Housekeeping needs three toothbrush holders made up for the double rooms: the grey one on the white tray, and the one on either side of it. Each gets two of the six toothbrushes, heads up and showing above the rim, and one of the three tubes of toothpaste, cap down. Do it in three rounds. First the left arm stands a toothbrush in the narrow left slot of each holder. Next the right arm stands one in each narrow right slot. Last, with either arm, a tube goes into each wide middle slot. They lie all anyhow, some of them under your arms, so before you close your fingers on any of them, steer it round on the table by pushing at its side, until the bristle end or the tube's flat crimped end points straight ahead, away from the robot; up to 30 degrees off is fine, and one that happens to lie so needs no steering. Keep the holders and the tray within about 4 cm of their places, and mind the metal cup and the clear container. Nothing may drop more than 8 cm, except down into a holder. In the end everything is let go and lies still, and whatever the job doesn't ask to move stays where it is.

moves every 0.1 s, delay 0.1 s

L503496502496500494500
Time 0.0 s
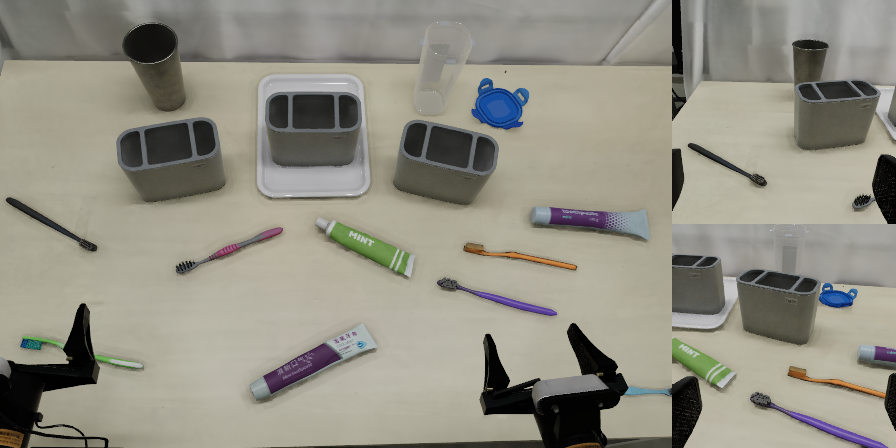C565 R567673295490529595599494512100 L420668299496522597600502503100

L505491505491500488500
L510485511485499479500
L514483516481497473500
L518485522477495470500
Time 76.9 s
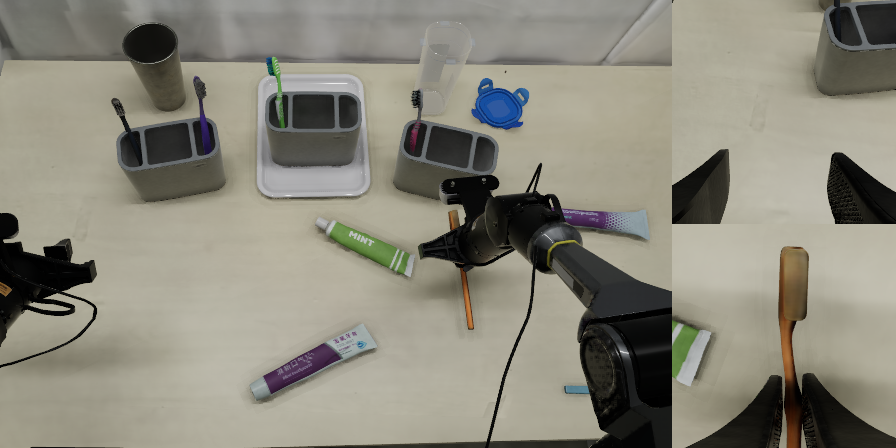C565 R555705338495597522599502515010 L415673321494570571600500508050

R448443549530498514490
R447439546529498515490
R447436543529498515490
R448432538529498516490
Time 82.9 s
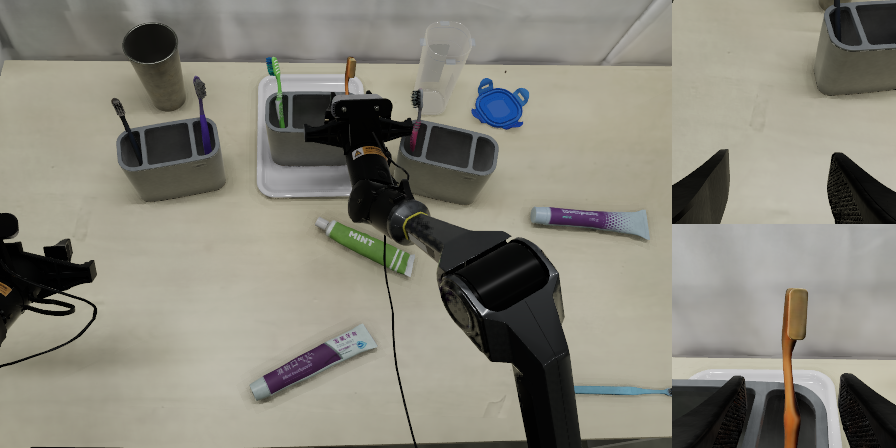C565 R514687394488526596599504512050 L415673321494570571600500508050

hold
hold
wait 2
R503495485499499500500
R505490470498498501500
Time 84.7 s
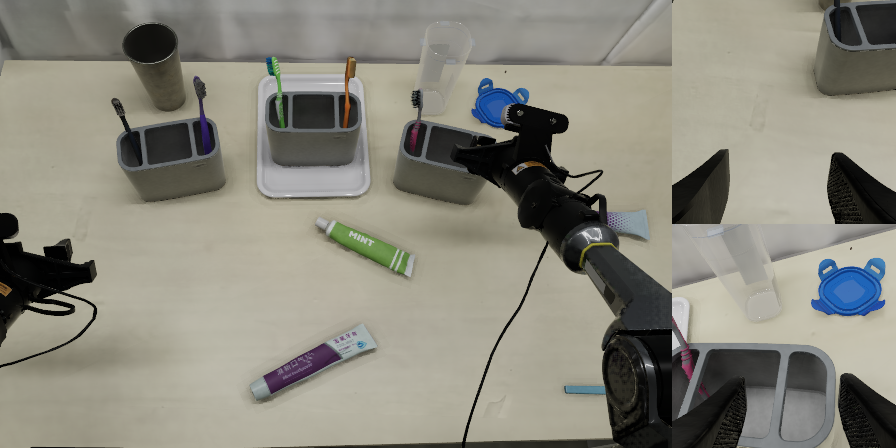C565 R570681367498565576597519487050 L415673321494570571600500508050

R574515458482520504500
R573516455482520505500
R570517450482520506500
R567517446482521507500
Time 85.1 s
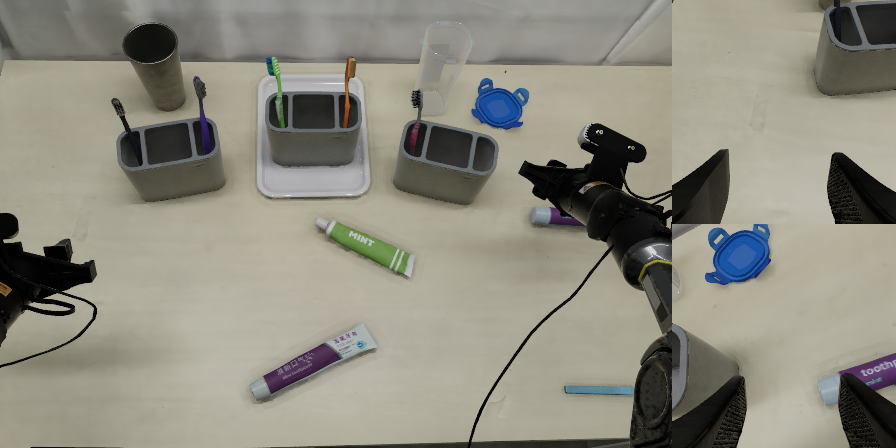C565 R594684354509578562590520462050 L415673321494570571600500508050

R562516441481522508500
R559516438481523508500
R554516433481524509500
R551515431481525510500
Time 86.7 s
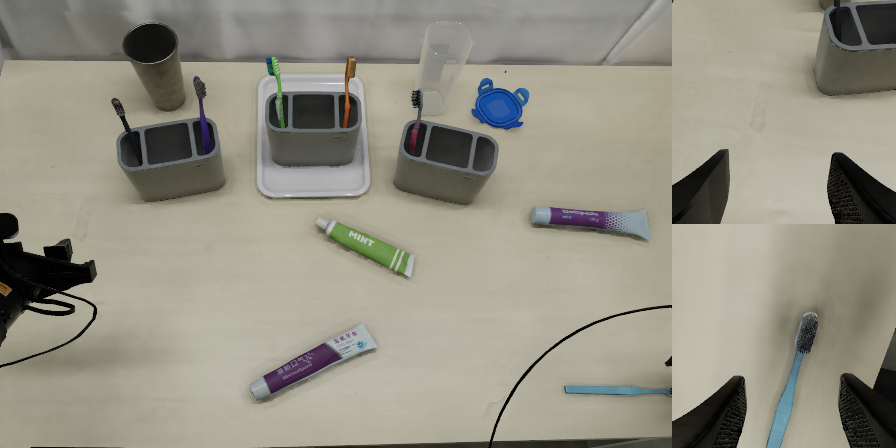C565 R634706286501600501524501403050 L415673321494570571600500508050

R499507494
R499507494498501502500
R499505495
R500503497
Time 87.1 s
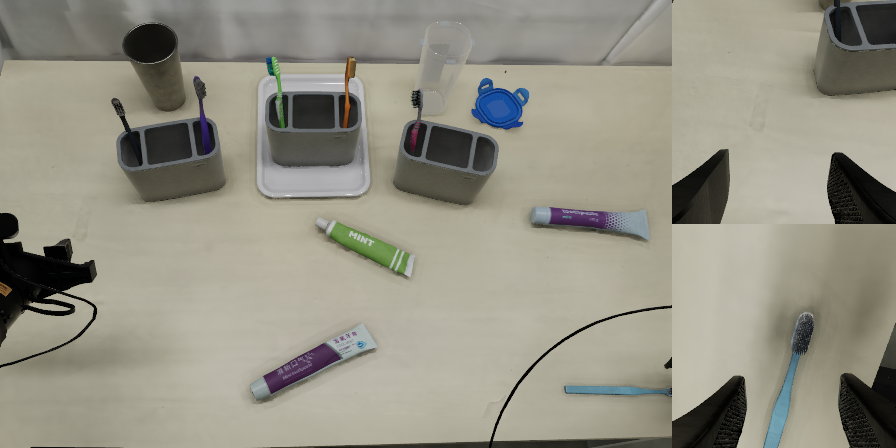C565 R634707285500600501524500403050 L415673321494570571600500508050

hold
hold
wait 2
R503510501
R506520502
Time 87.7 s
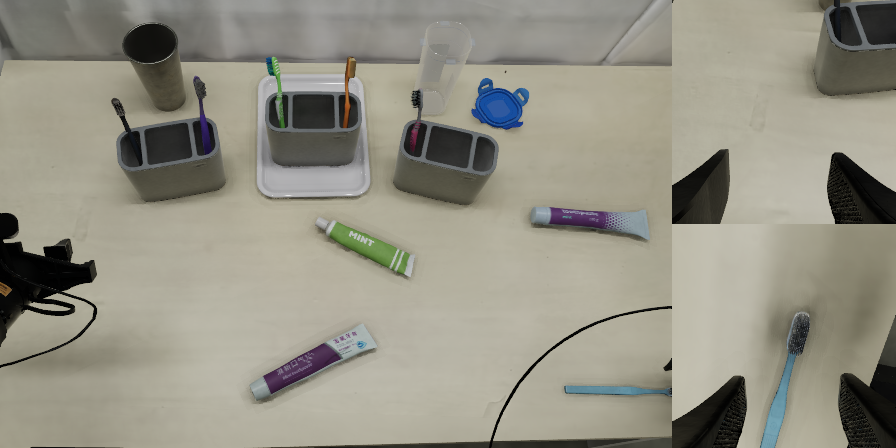C565 R634708285499600500523500403050 L415673321494570571600500508050

R506525502
R504525502
R502519503
R502513505
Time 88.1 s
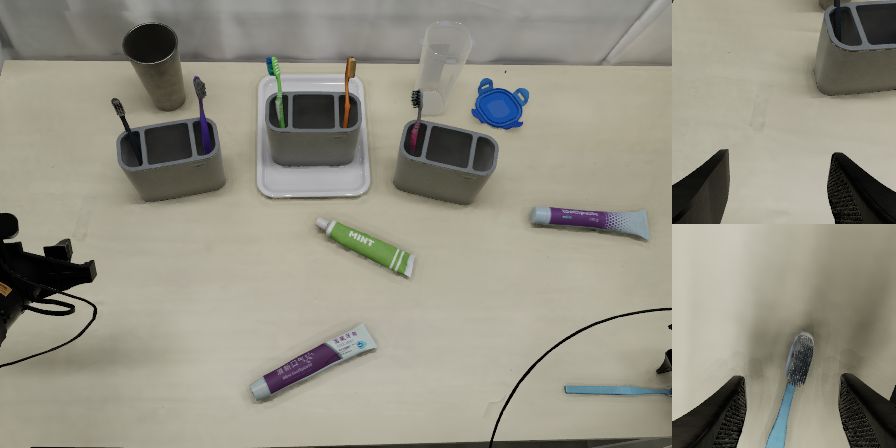C565 R635716285499600499523500403050 L415673321494570571600500508050

R501506511
R500502517500498499500
R498499527500490499500
R497497536501483498500
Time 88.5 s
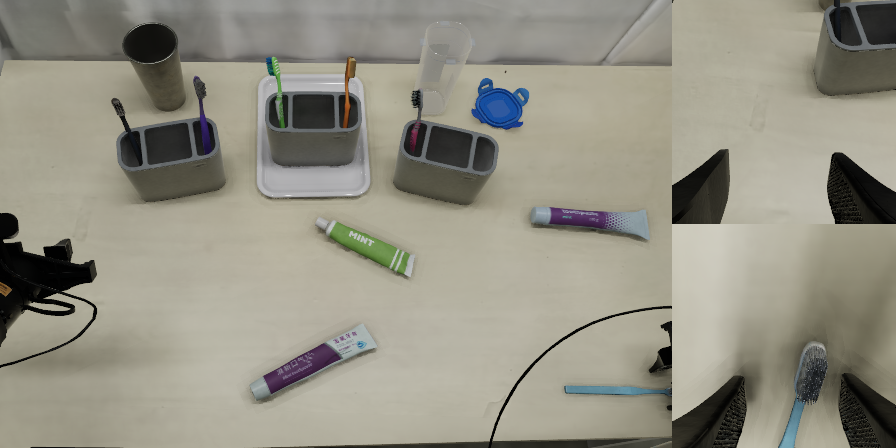C565 R635719287499600499523499403050 L415673321494570571600500508050

R493497541501477499500
R489497543501474499500
R484497542500472500500
R480497541500472500500
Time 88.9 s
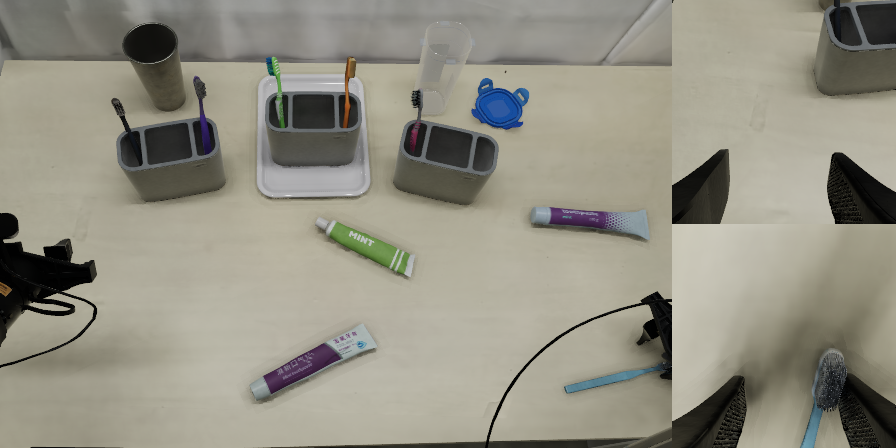C565 R633719299500600500545499411050 L415673321494570571600500508050

R476497539500472500500
R473497538500473500500
R470497535500473500500
R468497533501473500500
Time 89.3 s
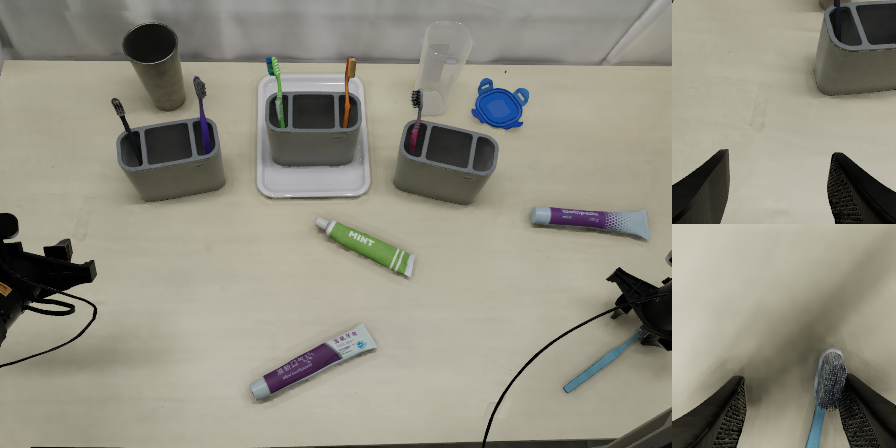C565 R626719312500600499569499428050 L415673321494570571600500508050

R465497529501473500500
R463497526501473500500
R460497523501473500500
R459497521501473500500
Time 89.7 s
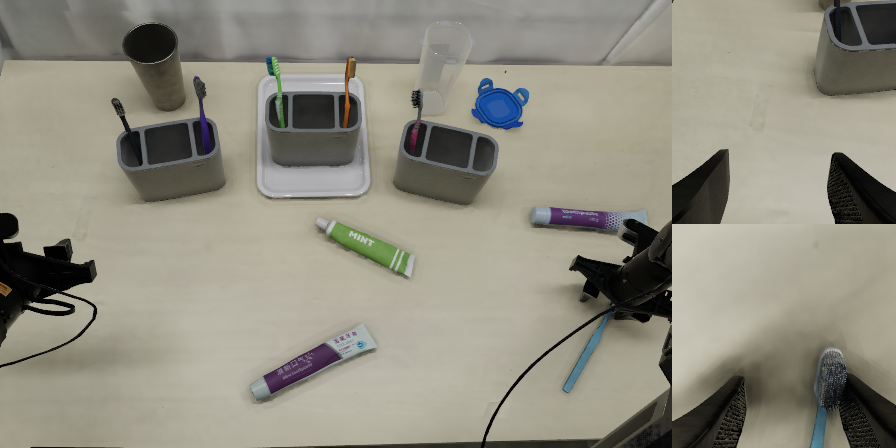C565 R615719320501600499587499451050 L415673321494570571600500508050

R459497516500474500500
R459497511500475500500
R467497506500482500500
R474497503501487500500
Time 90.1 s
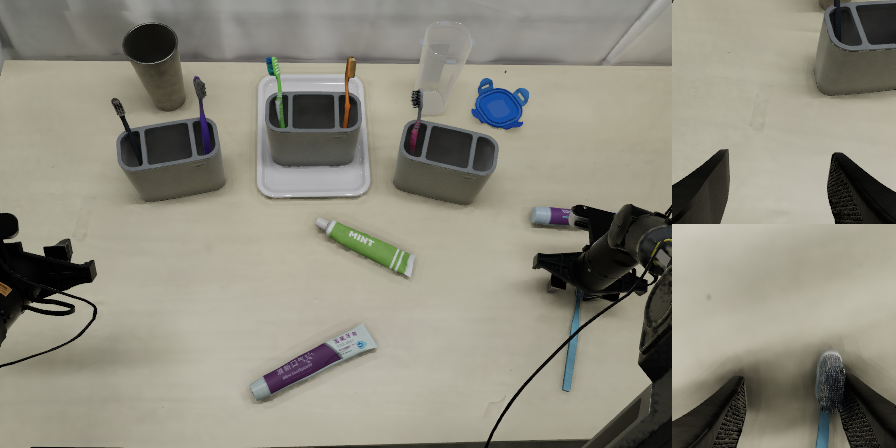C565 R602720326501600499597499476050 L415673321494570571600500508050

R489496495501493500500
R500497489501495500500
R504497478501497500500
R507497468
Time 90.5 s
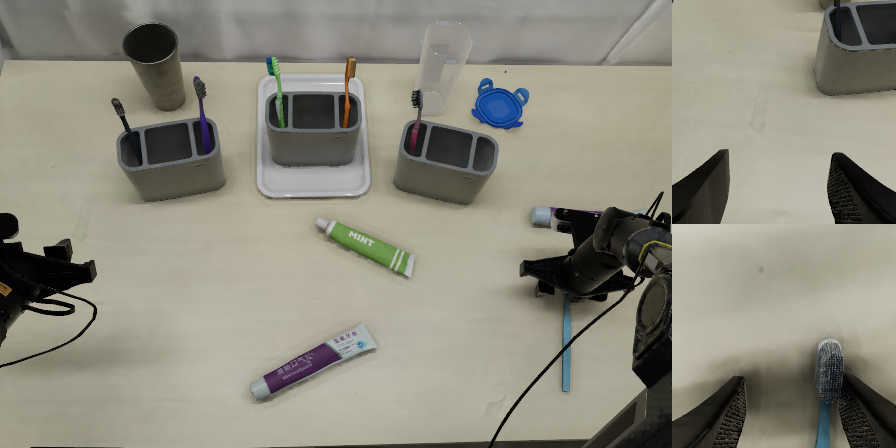C565 R599720323501600499599499484050 L415673321494570571600500508050

R505497467
R503498471
R501498484
R501498493
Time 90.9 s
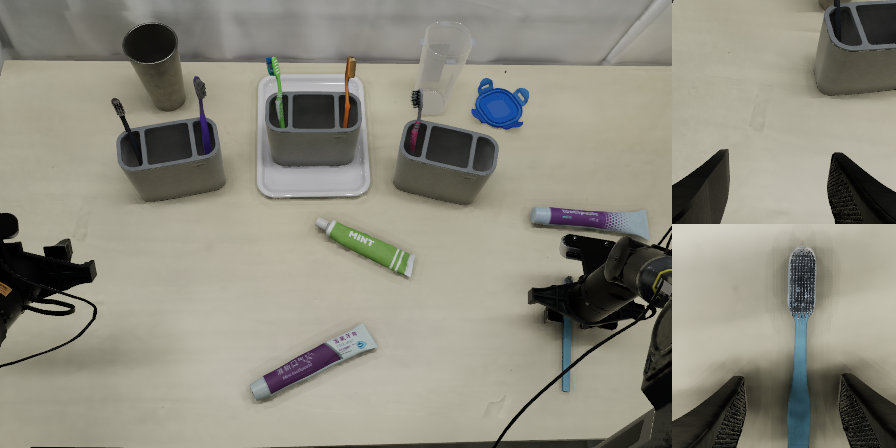C565 R600720313500600498599499484050 L415673321494570571600500508050

R500497499
R500497500
R499497500
R499497500
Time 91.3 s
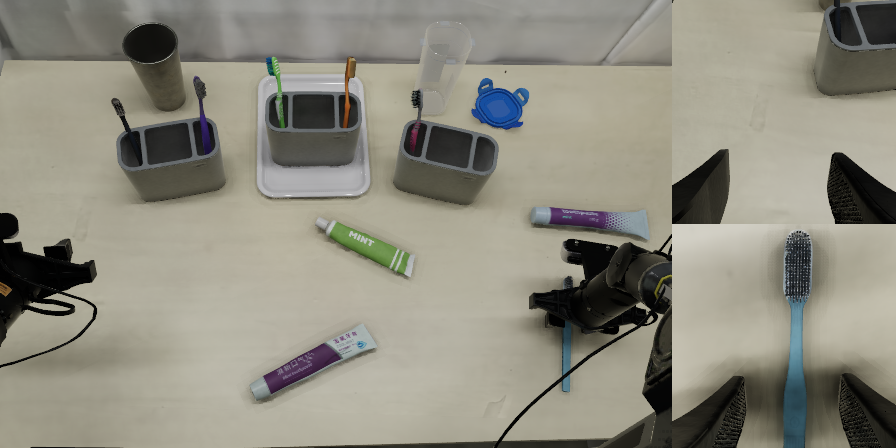C565 R600720312501600499599499484050 L415673321494570571600500508050

R500497501
R500498502
R500498502
R500499502
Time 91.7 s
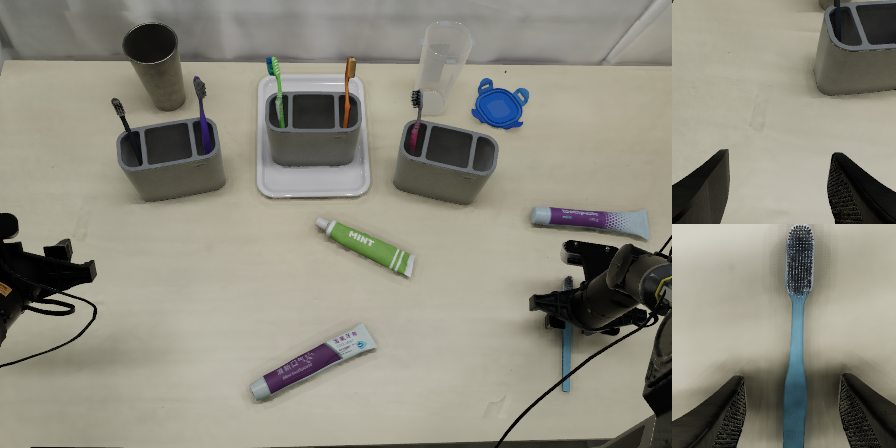C565 R600719311501600499599499485050 L415673321494570571600500508050

hold
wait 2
R501500502500501500460
R501500503500501500460
R501499503500501500464
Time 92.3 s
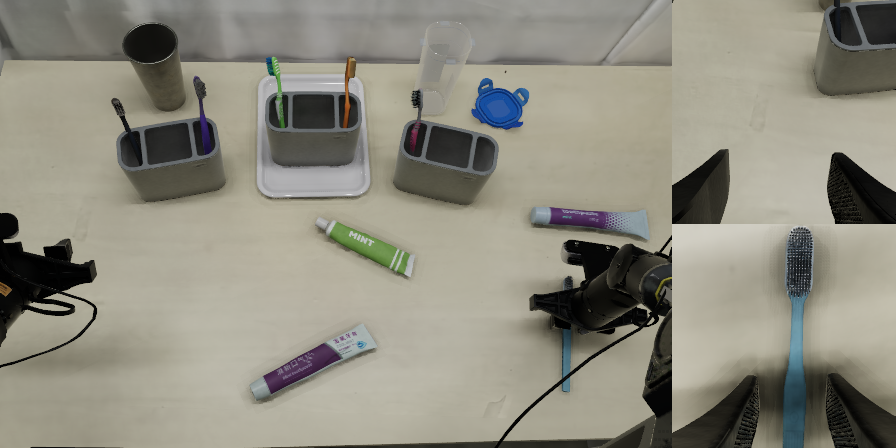C565 R600719311501600499599499485026 L415673321494570571600500508050

R501500503500501500484
R501500503500501500489
R501500502500501500489
R499486509504500499489
R496473515507500498490
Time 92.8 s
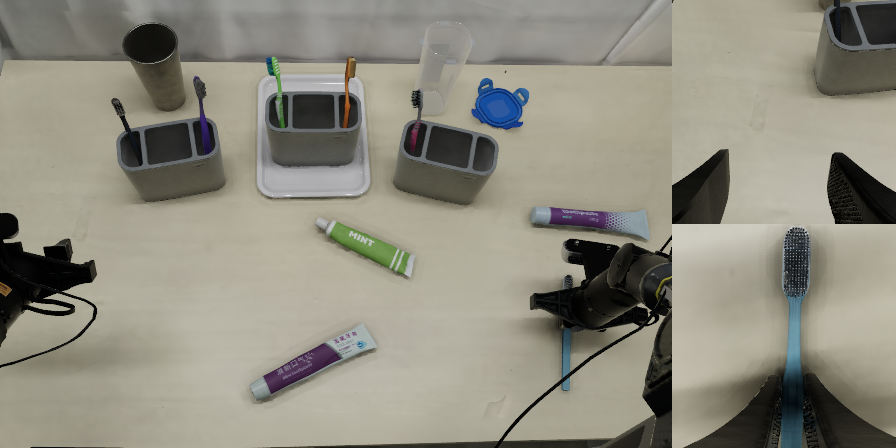C565 R601719312501600500599499485011 L415673321494570571600500508050

R488456530517500495490
R480446541525499493490
R472442546531498494490
R468442546534498496490
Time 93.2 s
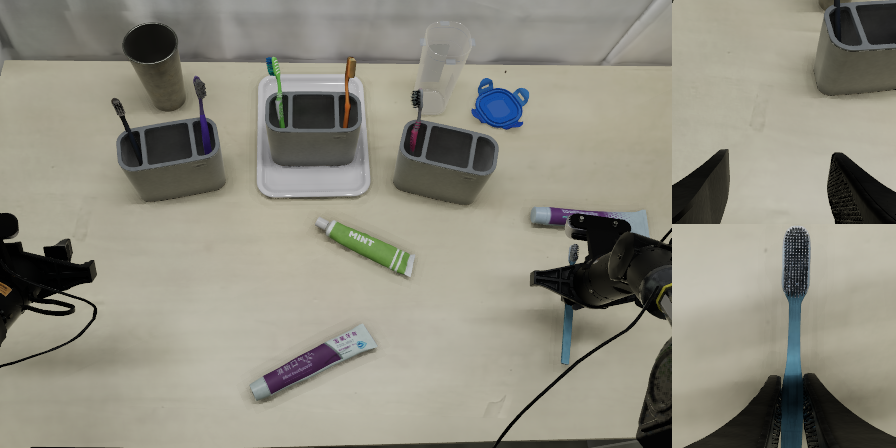C565 R597705322507598520599496485011 L415673321494570571600500508050

R463443541534497499490
R460442538535497501490
R458441533534496504490
R457439529534496505490
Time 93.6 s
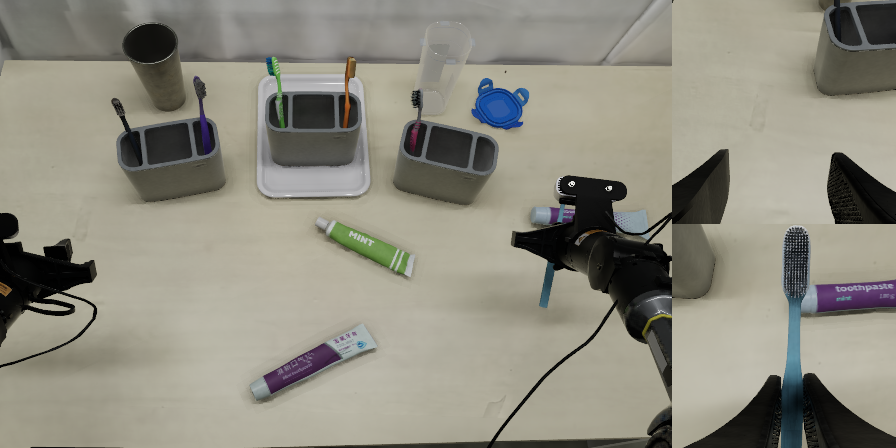C565 R586685336509583555599497487011 L415673321494570571600500508050

R461444524529495506490
R464449521526496507490
R474462517518496504490
R481472516513497504490
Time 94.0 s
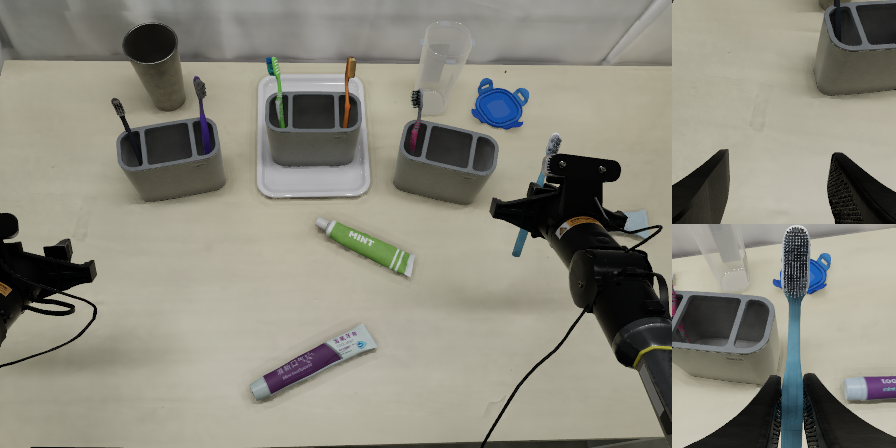C565 R575668345503562579599506492011 L415673321494570571600500508050

R489482511508498502490
R494487508506499500490
R496493505503499499490
R496495503
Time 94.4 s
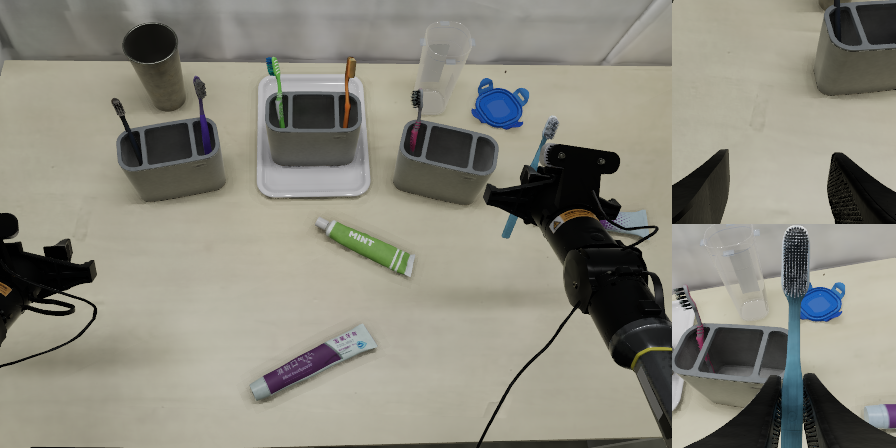C565 R572664347501556583599510493011 L415673321494570571600500508050

R496495503
R497496503
R498496502
R498498502
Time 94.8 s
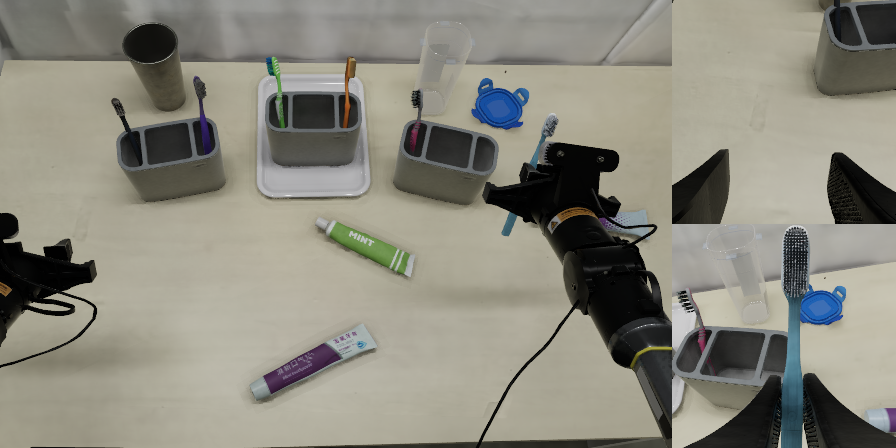C565 R572663348501555583599509493011 L415673321494570571600500508050

R499499501
hold
hold
hold
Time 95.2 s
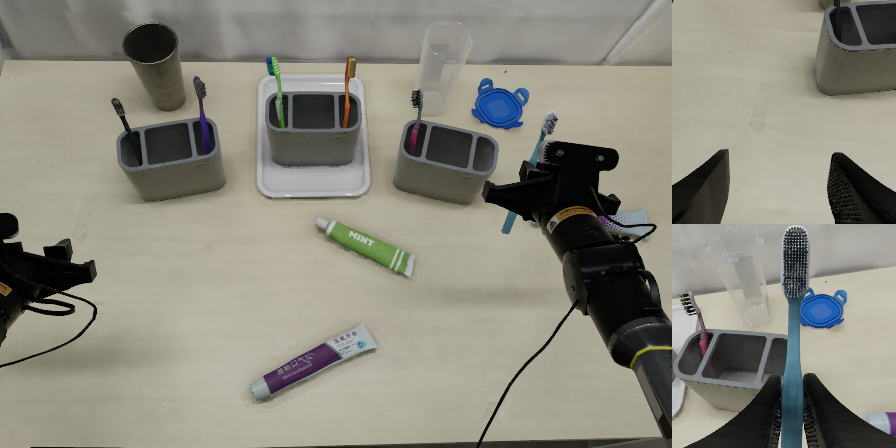C565 R572662348501554584599508494011 L415673321494570571600500508050

hold
hold
hold
R497495514505499501490
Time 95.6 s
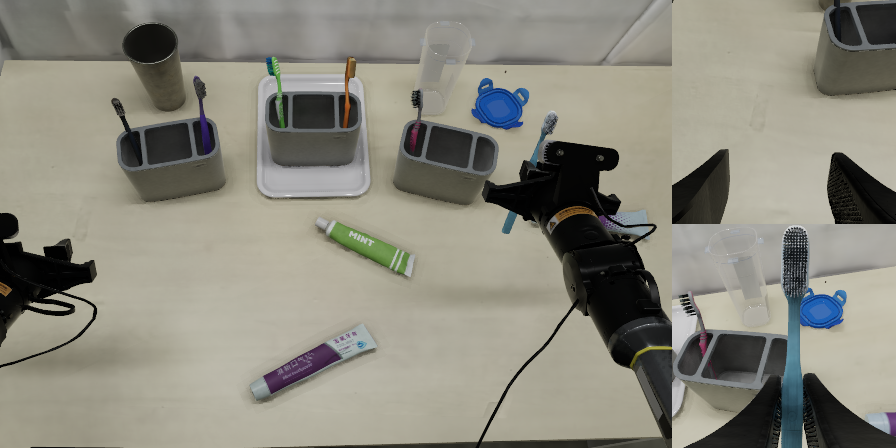C565 R572662348501554584599508494011 L415673321494570571600500508050

R495489529509499501490
R494484544514499502490
R495481552517499501490
R497486552519501501490
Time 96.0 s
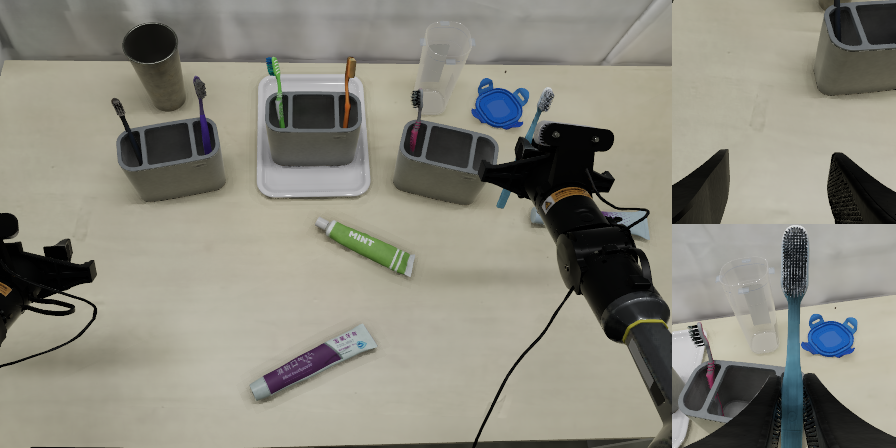C565 R570659358498545589599510497011 L415673321494570571600500508050

R498490550519501501490
R499500539515501501490
R500507529511501501490
R500519519507501500490
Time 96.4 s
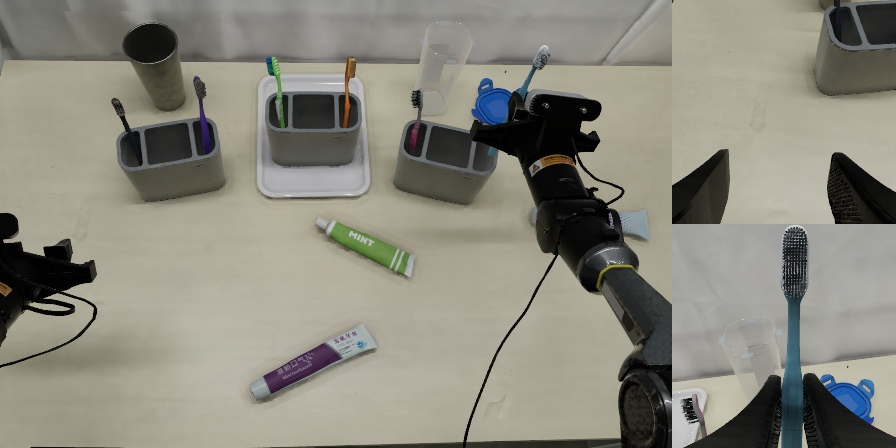C565 R570658374498528596599511498011 L415673321494570571600500508050

R501528513504501500490
R501531506
R501532501
R501536497
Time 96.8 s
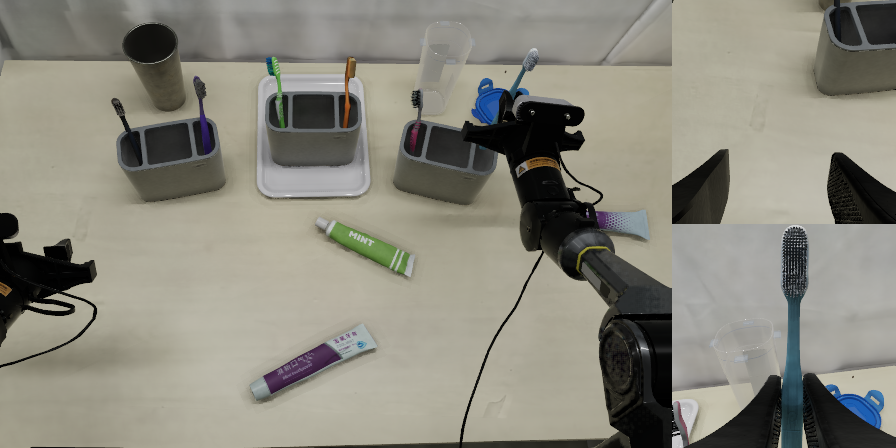C565 R569665378498523597599511499011 L415673321494570571600500508050

R501538495
R501540493499500500490
R500541492
R500538491
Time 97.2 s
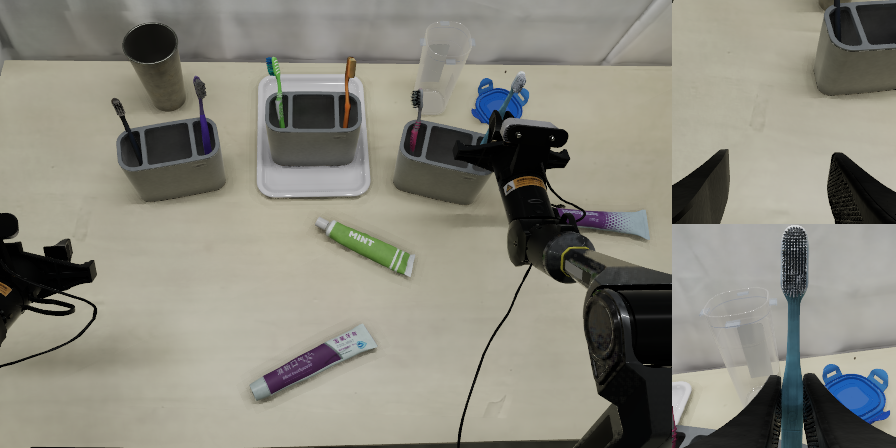C565 R569677378498523597599511499011 L415673321494570571600500508050

R500534491
R500522493
R501511495
R502505496
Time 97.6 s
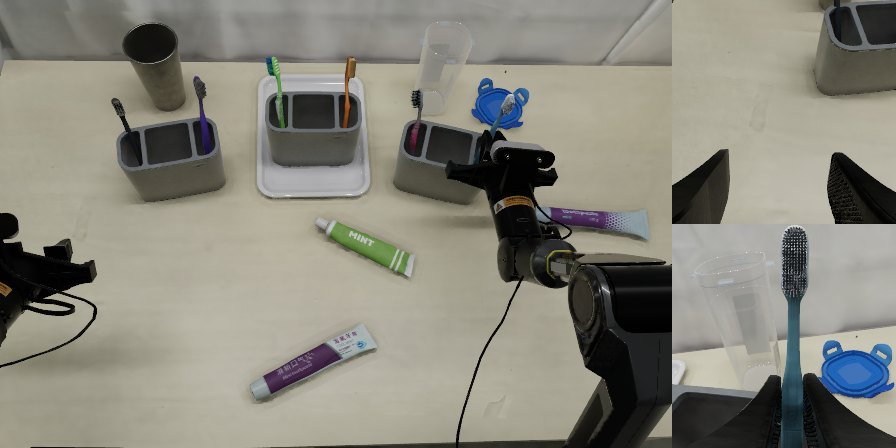C565 R568686376498523597599511500011 L415673321494570571600500508050

R503504496
R503505496
R503505496
R502504497
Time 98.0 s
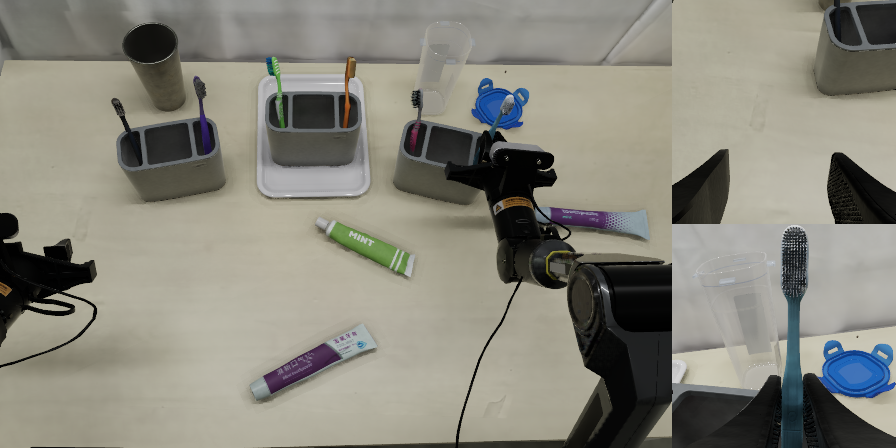C565 R568686376497522597599511500011 L415673321494570571600500508050

R502503498
R502501499
hold
hold
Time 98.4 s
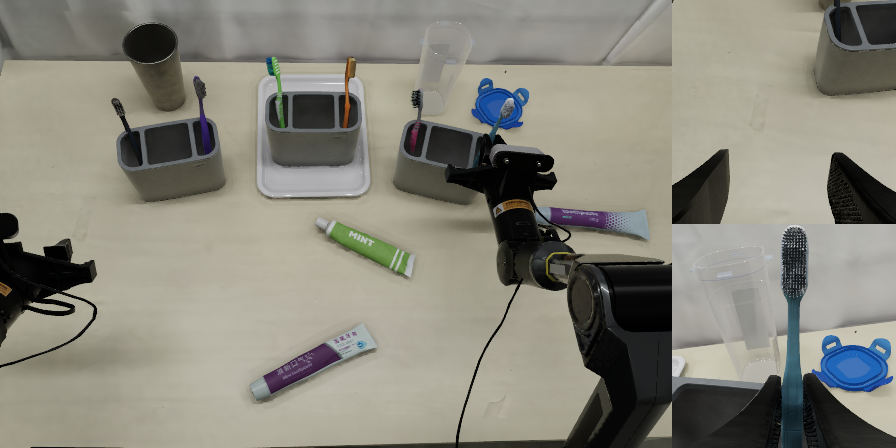C565 R568687375498523597599511499011 L415673321494570571600500508050

hold
R500500499500499500539
R500500499500499500539
R499500499500499500530
R500499499500500500510
